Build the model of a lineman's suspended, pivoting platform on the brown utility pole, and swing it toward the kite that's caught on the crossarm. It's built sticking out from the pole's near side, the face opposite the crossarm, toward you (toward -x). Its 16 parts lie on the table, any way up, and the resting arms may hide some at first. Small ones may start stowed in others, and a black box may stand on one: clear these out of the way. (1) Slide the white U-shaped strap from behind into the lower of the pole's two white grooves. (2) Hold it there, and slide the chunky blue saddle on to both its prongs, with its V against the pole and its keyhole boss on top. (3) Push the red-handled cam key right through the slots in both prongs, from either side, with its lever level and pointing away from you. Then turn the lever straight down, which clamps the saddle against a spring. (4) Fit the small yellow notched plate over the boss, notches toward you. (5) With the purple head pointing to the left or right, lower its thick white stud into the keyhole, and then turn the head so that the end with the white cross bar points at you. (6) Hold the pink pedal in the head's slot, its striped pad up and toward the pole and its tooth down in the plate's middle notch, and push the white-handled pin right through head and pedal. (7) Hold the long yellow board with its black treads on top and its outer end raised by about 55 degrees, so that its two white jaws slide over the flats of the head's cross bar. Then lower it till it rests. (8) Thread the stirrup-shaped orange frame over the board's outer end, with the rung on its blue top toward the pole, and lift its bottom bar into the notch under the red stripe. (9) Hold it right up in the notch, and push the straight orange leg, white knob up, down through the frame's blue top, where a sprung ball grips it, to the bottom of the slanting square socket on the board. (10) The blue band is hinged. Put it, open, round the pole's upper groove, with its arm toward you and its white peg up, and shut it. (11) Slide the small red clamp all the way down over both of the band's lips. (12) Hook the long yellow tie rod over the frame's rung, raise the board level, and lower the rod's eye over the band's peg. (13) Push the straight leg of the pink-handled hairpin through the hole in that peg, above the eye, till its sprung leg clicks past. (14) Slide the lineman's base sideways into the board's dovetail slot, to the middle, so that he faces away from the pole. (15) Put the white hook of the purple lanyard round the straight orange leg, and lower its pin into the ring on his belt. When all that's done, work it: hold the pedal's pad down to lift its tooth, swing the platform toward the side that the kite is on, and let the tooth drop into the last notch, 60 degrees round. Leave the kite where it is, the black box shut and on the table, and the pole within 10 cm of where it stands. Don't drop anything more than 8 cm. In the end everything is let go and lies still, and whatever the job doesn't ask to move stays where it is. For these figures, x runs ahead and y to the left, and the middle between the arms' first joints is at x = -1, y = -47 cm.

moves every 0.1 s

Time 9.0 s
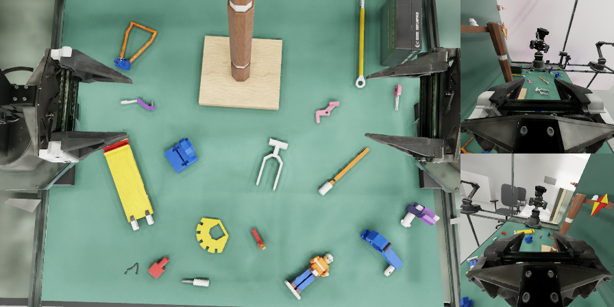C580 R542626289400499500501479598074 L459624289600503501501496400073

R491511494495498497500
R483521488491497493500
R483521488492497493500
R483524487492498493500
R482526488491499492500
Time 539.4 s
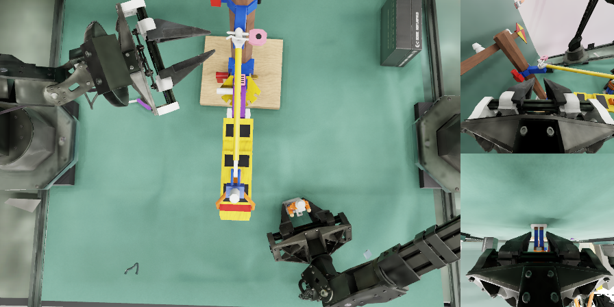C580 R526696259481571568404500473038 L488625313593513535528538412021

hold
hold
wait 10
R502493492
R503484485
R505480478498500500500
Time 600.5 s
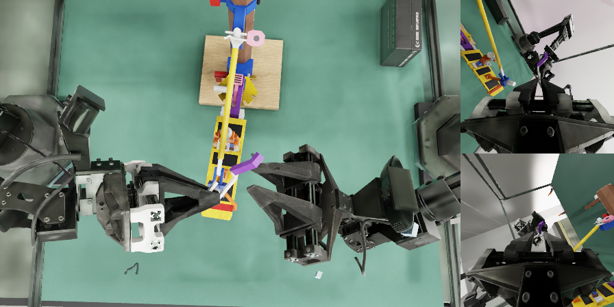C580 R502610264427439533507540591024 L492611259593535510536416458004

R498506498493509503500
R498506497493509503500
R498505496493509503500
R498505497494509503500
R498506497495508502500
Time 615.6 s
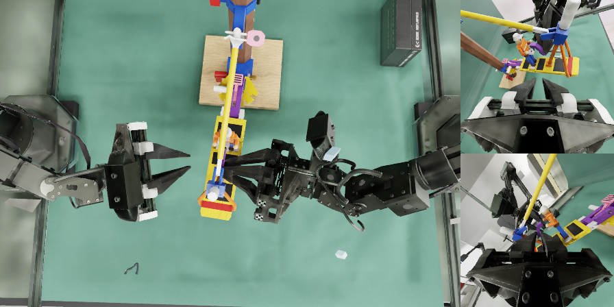C580 R489650272403507523522567571009 L477658275583551524509530405014

R502500501
hold
R501502500
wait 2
R501501501
R501501503
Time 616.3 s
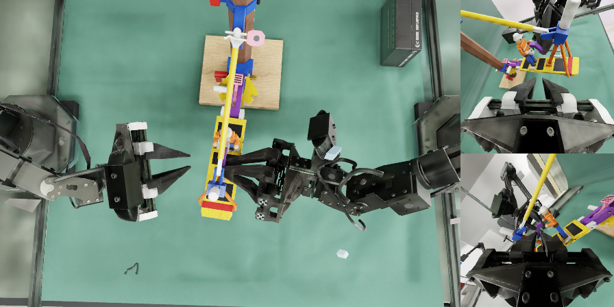C580 R490650273403507523522567571009 L477658275583551524509530405014

R501500503
R500500503
R500499503
R500500502
R500500502500499500500
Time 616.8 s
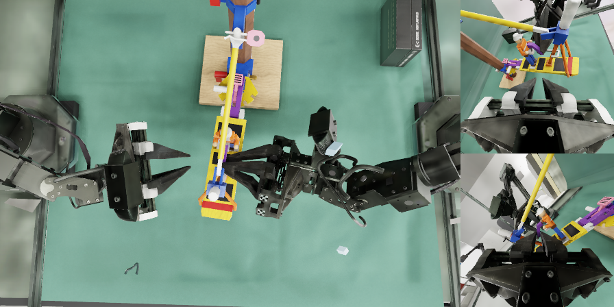C580 R490650274403507523522567571009 L477658275583551524509530405014

R501500501
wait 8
R500501499
hold
R500503499
R500504498
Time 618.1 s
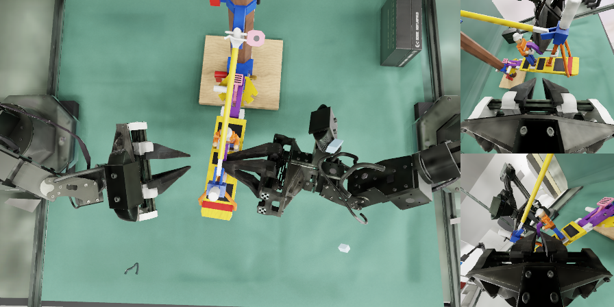C580 R490650274403507523522567571009 L477658275583551524509530405014

R500504499499500500500
R500505499
R500505499499499500500
R500507500
R500507501
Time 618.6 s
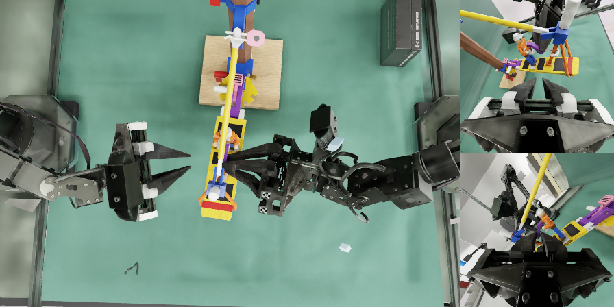C580 R490650274403506522520569570009 L477658275583551524509530405014

R500508501
R499507500
R499507501
R500505500
R500502500
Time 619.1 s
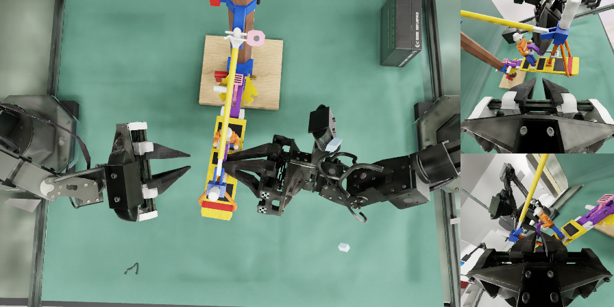C580 R490651274403507522521568570009 L477658275583551524509530405014

R500502500
hold
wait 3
R500501500
R500502500
R500503500499500500500
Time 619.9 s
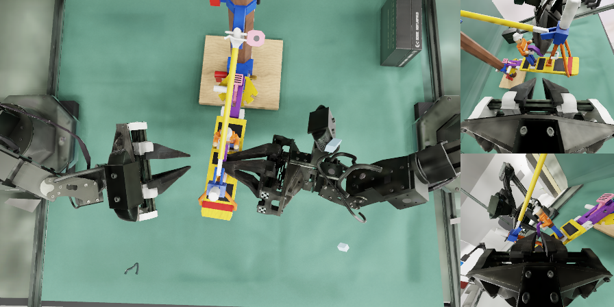C580 R490652274403507522521568570009 L477658275583551524509530405014

R500503499
R500502498
R500502499
R500502499499499501500
R500503499
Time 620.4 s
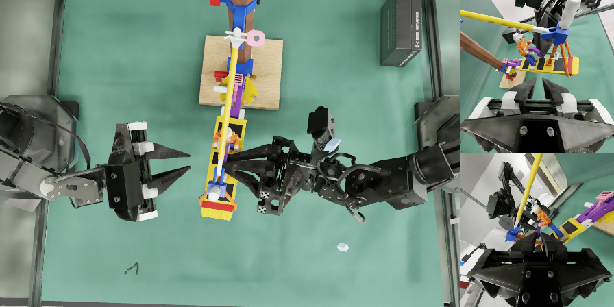C580 R490653274403507522521569569009 L477658275583551524509530405014

R500502499
hold
hold
hold
hold
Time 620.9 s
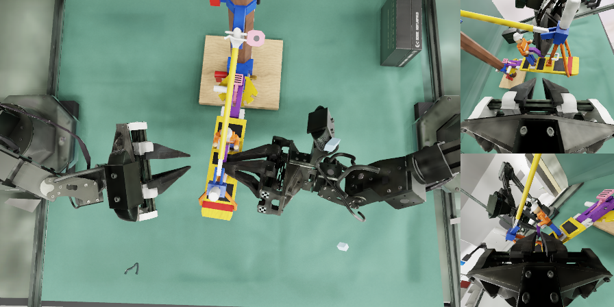C580 R490653274403507521520570569009 L477658275583551524509530405014

R500500500500500500511
R500500500500500500511
R500500500500500500507
hold
hold
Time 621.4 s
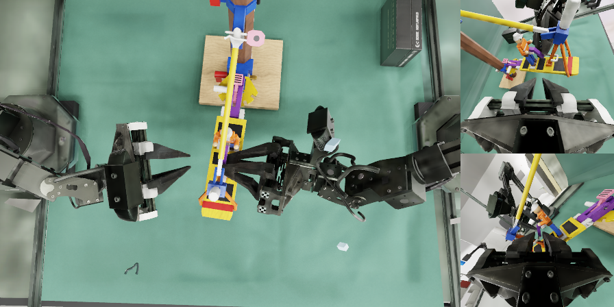C580 R490653274403507521520570569019 L477658275583551524509530405014

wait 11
R505500498 L502496513497502500500
R509499496 L504493526494503501500
R511498495 L507487536492504499500
R512494494 L509483537492505497500
R509493495 L508485527493505496500
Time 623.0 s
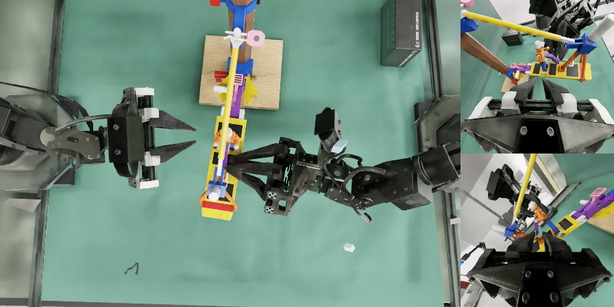C580 R494655274403508522521569569019 L480652287585550515504522402014

R511492494 L512484522494505496491
R515493492501499501500 L518479520494506495491
R512493493 L517481515495504495500
R516493487505502500540 L521488519494501495500
R511493490505502500540 L517494510495501497500
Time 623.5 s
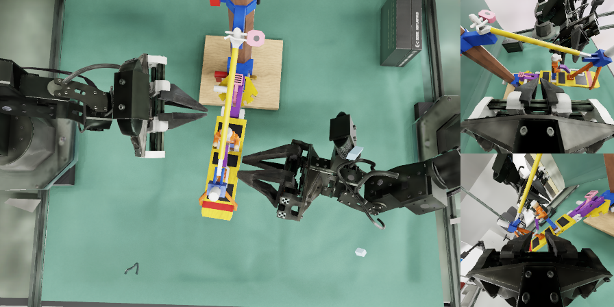C580 R499654272403508524523566571042 L485647294588547506499516401002

R507493489502500501540 L511497507497500498500
R503495496500500501522 L506497501
R501495499500500501510 L504497500
R501495499 L504496499
R501495499 L503497500
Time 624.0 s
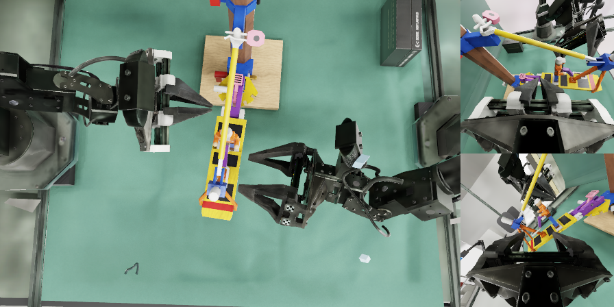C580 R500653271403507524523566572074 L487647296588546506499514401002

R501497499 L503497500
R501498498 L502499501
hold
R500500498
hold
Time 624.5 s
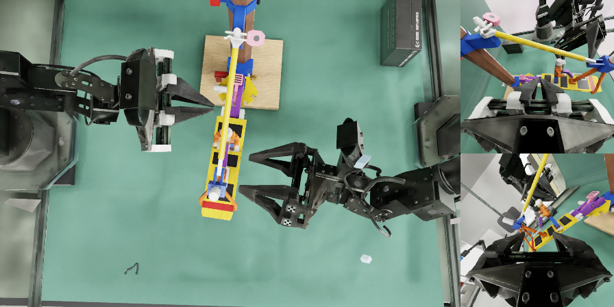C580 R500653270403507524522566572074 L487647296589546505499514401002

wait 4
R503500494504504498500 L506503510498499500500
R504500493504504498500 L506501510497500503500
R505499487505505499500 L507501511497501502500
R501498492503504500500 L506501509498502504500
R499499495 L504502508500502506500
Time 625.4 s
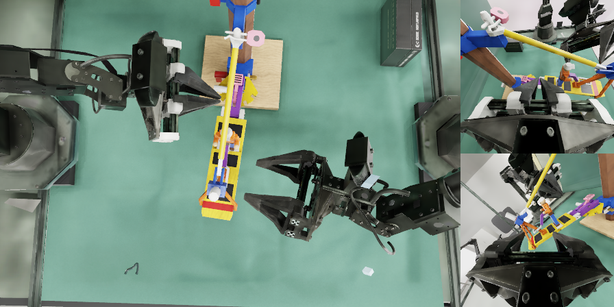C580 R503652268405507529528560575074 L490647300588548503500507400002

R501502493504505499500 L507504516500502507500
R503502487508507498500 L512505523499503508500
R502503480510511496500 L510508530498501509500
R500504479510515494500 L505511532496499510500
R497505481508518493500 L505512525497499508500
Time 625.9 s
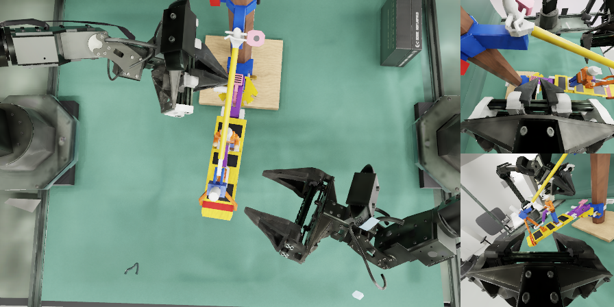C580 R504653262411508545543546578074 L494651310581559499497502400002

R495506483506520492500 L507513519498499506500
R494506485504520491500 L512512509499499503500
R493507486502520491500 L516513502
R491506488499520491500 L512507499
R490506490496520490500 L506501497
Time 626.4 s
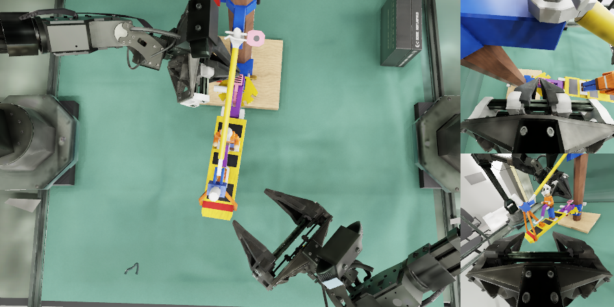C580 R502656256430517570571531563074 L498657315577563499499500400002

R490505491494519489500 L503497496
R489505491492518489500 L502497496
R488505493491517489500 L501497496
R486504497489517489500 L501497496
R485504500487516489500 L501497496
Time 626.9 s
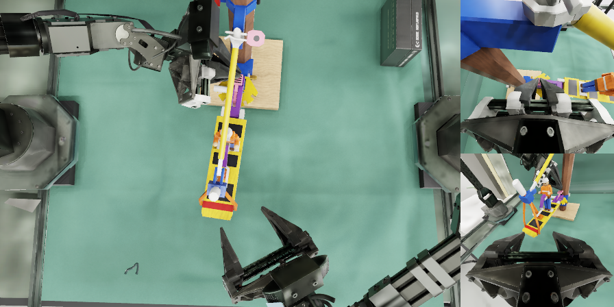C580 R498659252455537581589519541074 L499657314578563499499500400002

R483503501486515489500 L500498498
R487502502490510493500 L500498499
R488500504492507496500
R488500502492506497500
R488499502491506497500
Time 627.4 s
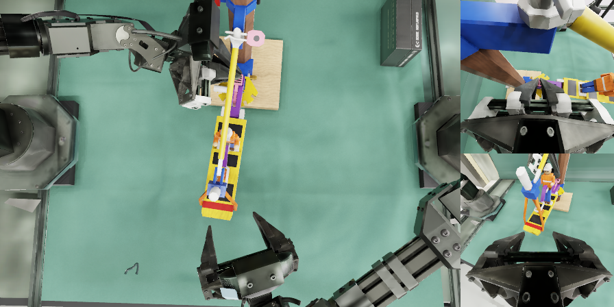C580 R494661251471553580596511527074 L499657314578563499499500400002

R490498504493505498500
R490498505494504499500
R489498505494504500500
R488498505494504500500
R489497506495504500500
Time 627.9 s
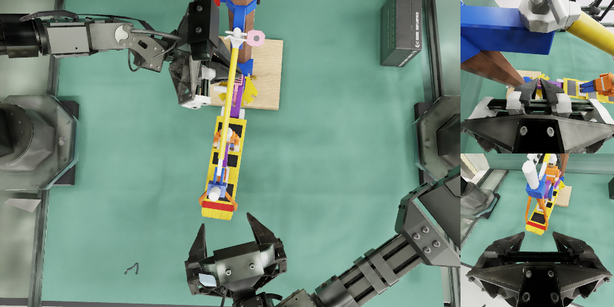C580 R492663251478560577597507522074 L499656314578562499499500400002

R492497505497503501500
R494495505498502502500
R496495503499501503500
R496494503499501503500
R495495504499501503500
R495495504499501503500
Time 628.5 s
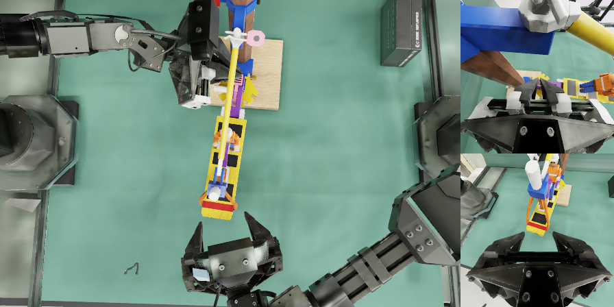C580 R491663252480562576598506521074 L499656314578562499499500400002

R496494503499501503500
R497495503
R498496501
R499497500
hold
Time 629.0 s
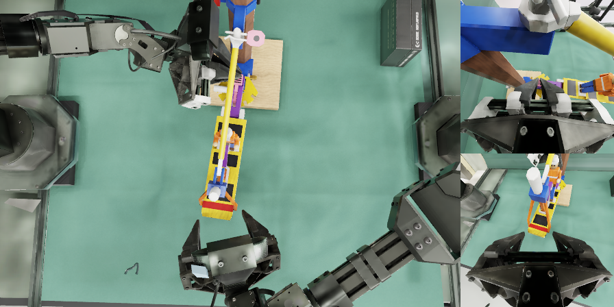C580 R490662252479562576598509520074 L499656314578562499499500400002

hold
hold
R500502502 L500502500
R499506504 L500505501
R498508506 L499507501
R499509507 L498510501
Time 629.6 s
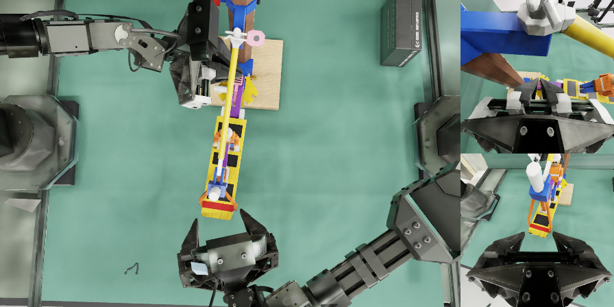C580 R489664253478562576598510520074 L499656314579561499498501400002

R499509508 L498512501
R500509508 L498513501
R500509508 L498512502
R500507507 L498513503
R500505507 L498512503
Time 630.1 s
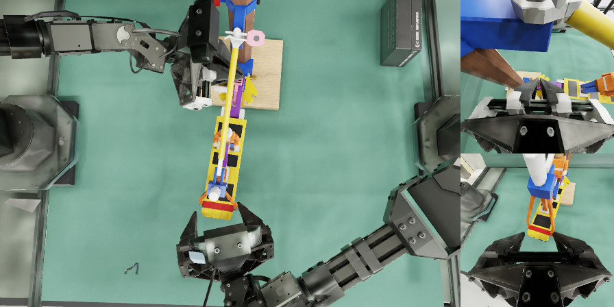C580 R488668256479561576598509520074 L499657313579561499497501400002

R501504507 L498512505
R501501505 L497510505
R501500505 L497510505
R501502505 L497511505
R501501505 L497511506
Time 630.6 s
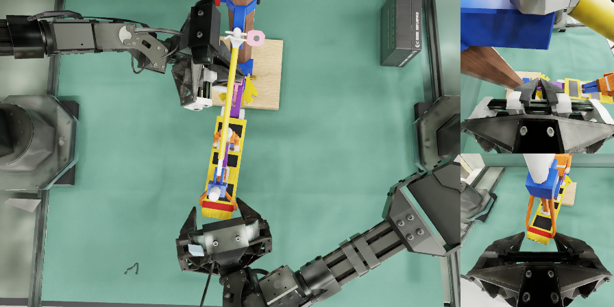C580 R487670258479561576598509520074 L500658313579561498497501400002

R501502506 L497510507
R501501507 L497511506
R501501505 L497510506
R501499502 L497510505
R502498501 L496509505
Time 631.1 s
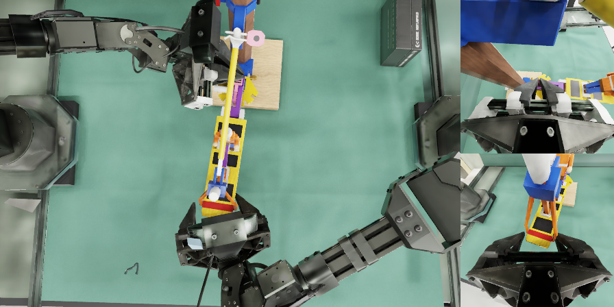C580 R487671260479561576598509520074 L500659314579561498497501400002

R502498500 L496509505
R502498500 L496509504
R502498501 L497508504
R502499501 L497506503
L499504502
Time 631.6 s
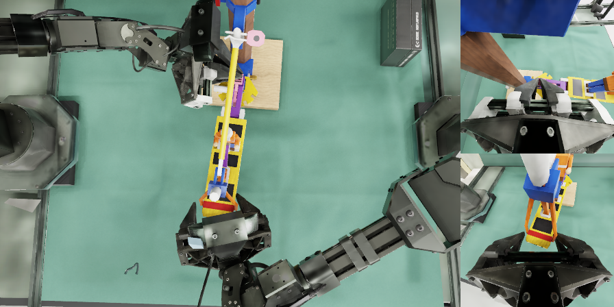C580 R487671260479561576598509520074 L499660315579562499498501400002

L499503500
L499502500
hold
hold
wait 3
L501501500
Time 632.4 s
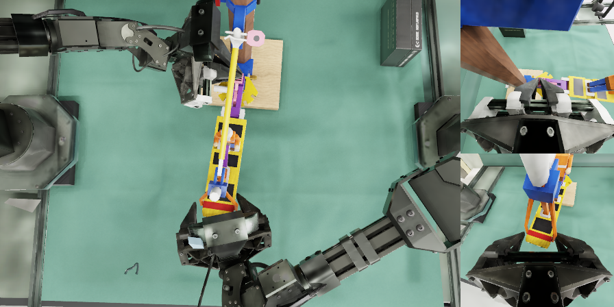C580 R487671260479562576598509520074 L499661315578562499498500400002

hold
L501501500
L500501500
hold
L500502500
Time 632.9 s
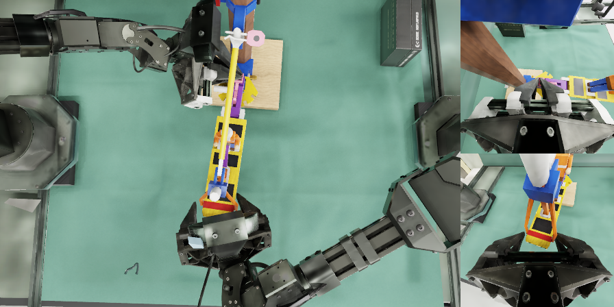C580 R487671260479562576598509520074 L499661315578562499498500400002

L500502501
L500502501
hold
hold
hold
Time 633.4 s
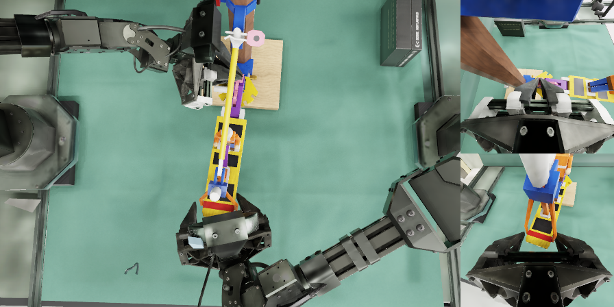C580 R487671260479562576598509520074 L499662315578562498498500400002

hold
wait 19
R502500499500499499500
R503500498500497500500
R505499497500496500500
R507498496500496500500
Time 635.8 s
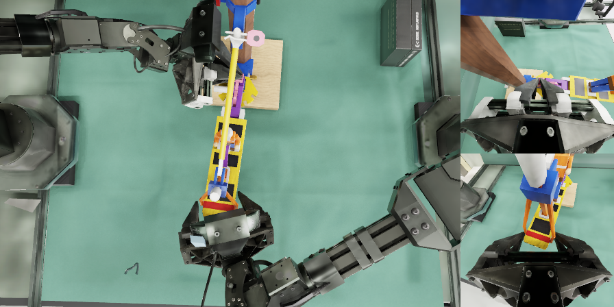C580 R488671261478562576597508522074 L499662315578562499498500400002

R509498495500495501500
R510498493500494501500
R512499494500493500500
R514500494500492500500
R515500495500491500500 L500500500
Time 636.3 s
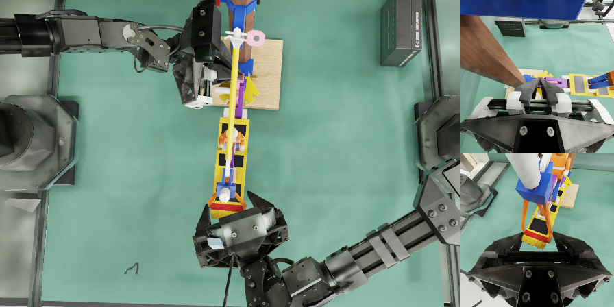C580 R493671260471562573595508531074 L499662315578562499498500400002

R517500495500491500500
R518501496500491500500 L499500499
R519501496500490500500
R519501497500490500500
R518502497500490500500
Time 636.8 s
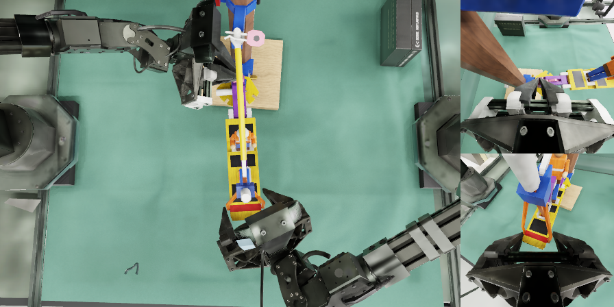C580 R501670260461562568590508543074 L499662315578562499498500400002

R518502498500490500500
R519503498501490500500 L499500500
R519504499501490500500
R519504499501490499500
R519504500500490499500 L499498500
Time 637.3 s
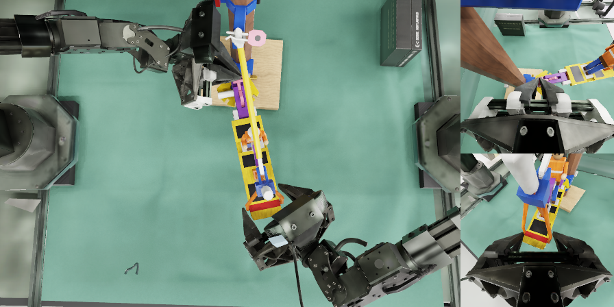C580 R508669261452562562583509556074 L499663315578563499498500400002

R518505501500490499500
R518505501501490499500 L499498500
R518506502501490499500
R518506502501490499500
R518507503501490499500 L499499500
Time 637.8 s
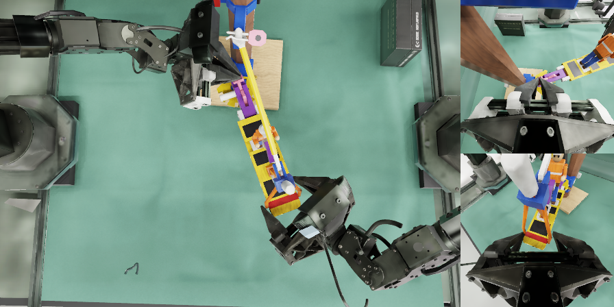C580 R516669263443562554574510567074 L498662315578562499498500400002

R518507504501490499500
R518507504501490498500
R519508505501490498500
R518508505502490498500 L499500500
R518508506502490498500
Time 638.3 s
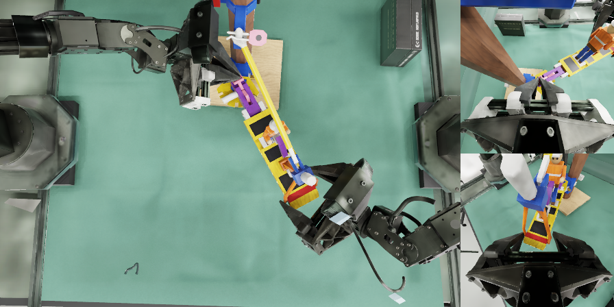C580 R523668266435561545563510577074 L498662315578562499498500400002

R517509506502490498500 L499499499
R517509507502490498500 L500498497
R517510507502491497500 L501496496
R511509505502494497500 L502496496
R510510506502495497500 L503496496
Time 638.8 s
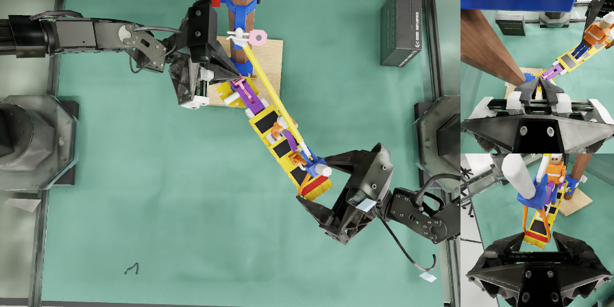C580 R529668269430561536553511584074 L497662315578563499499500400002

R509510506502494497500 L504495495
R508510506502495497500 L504495495
R507510506502496497500 L505493495
R508511507502497497500 L505492494
R507511506503497497500 L506492495
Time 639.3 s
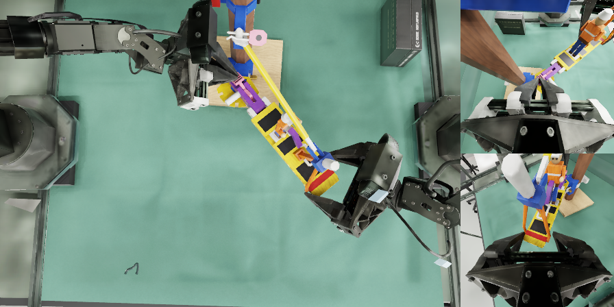C580 R532668271427561531547512587074 L497662315577564499499500400002

R507510506503497497500 L507491494
R507510506502496497500 L507490495
R505511506502498497500 L507490496
R502511504502499497500 L506492496
R501511502503500496500 L506493497
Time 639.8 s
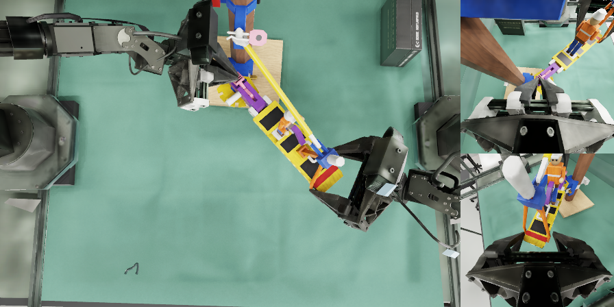C580 R533668272426560528543511589074 L497661314577564499499500400002

R502511502503500496500 L507493497
R501511501502501497500 L506493497
R501511501502501497500 L505495497
R502510501502500497500 L503498498
R501506501 L502499499
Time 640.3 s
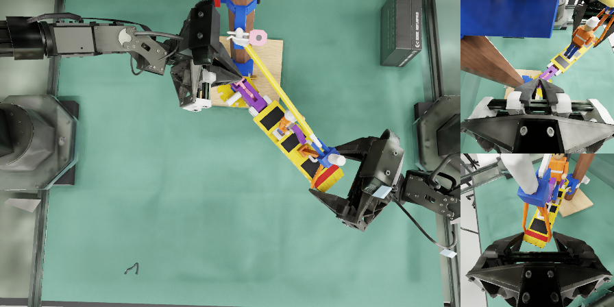C580 R533670272427561530544509590074 L499659313578562499498500400002

R501504501 L500500500
R500503501
hold
hold
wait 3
R502499501 L499498501
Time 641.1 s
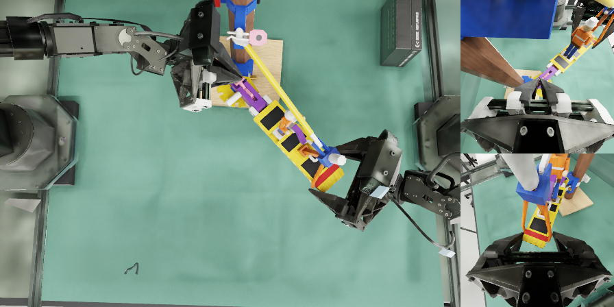C580 R534671273428562530544508590074 L499659313578562499498500400002

R504500503500498500500 L497496502
R506499504500496500500 L496494502
R506497505499495501500 L495492502
R506497506499495501500 L492492503
R506497506500495501500 L490492503
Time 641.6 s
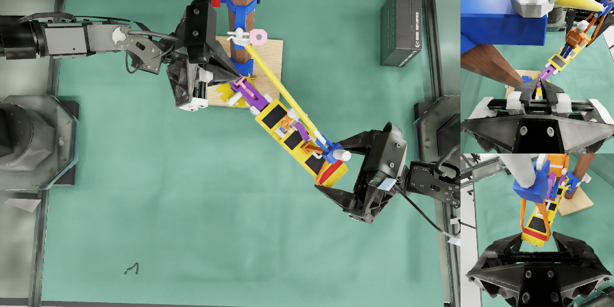C580 R536671275426563526539508592074 L498656313579562498497500400002

R505497506500495501500 L488493504
R506498505500495501500 L486496503
R505498506500496500500 L485498502
R505498504499496500500 L485498502
R505498505499496500500 L489502502
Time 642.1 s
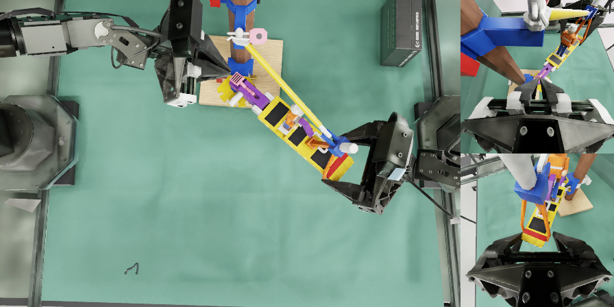C580 R539671278425562521532507594074 L494651313579561498497501400002

R504499504499497501500 L493504502
R504498504499497501500 L495506502
R504499504 L495506502
R503498504500497500500 L495506503
R502498504 L497504502
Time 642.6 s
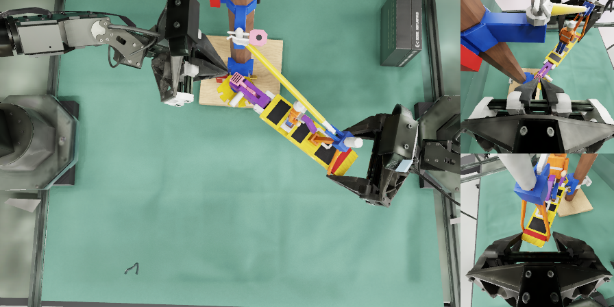C580 R540670280424562517528507596074 L493652313579562499498501400002

R503499503499498500500 L498502500
R503499503499498500500 L499502500
R502499503
R502500503499498500500
R502499502
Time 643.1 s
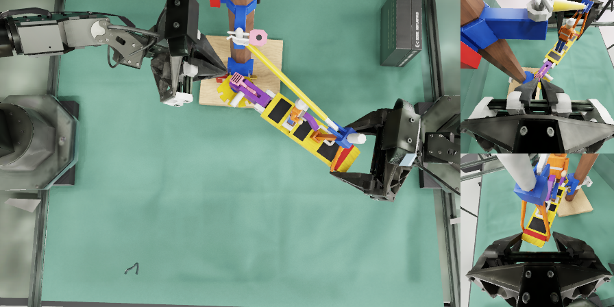C580 R541670281423562514524508597074 L492653314578562499498500400002

R502499502499498501500
R501499502
hold
hold
hold
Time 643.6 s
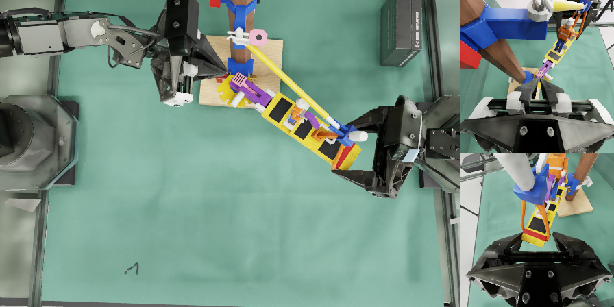C580 R542670282423562513523509597074 L492652314578562499498500400002

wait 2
R500499500
R501499502500499500500
R502500502
R502500503500499500500
R502500503499499500500
R502501503
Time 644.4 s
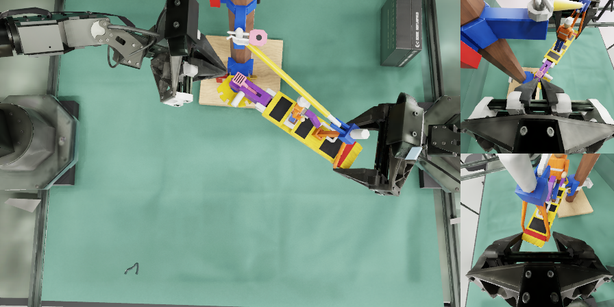C580 R542670283422562511520508598074 L492653314578562499498500400002

R502501502499499499500
R502501502
R502501502
hold
hold
